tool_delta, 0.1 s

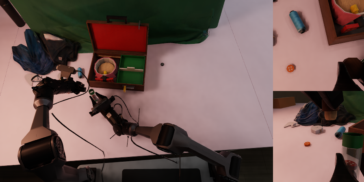R -235 849 361, -66 7 75, 75 8 66, 27. L -291 768 386, 22 86 46, 95 -9 -30, 25. Camera 903, -2 91 42, 100 2 0

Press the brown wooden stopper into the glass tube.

R500500500500500500490 L512527491493491498475
